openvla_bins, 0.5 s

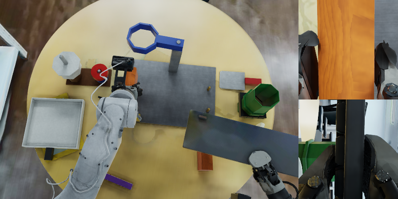R 318 170 731, -44 -85 29, -1 -32 -95, 22. L -71 -53 869, 6 -36 93, 100 9 -3, 44. Camera 918, 0 -31 -95

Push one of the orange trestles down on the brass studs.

128 128 128 128 128 128 0 129 122 140 128 128 128 0
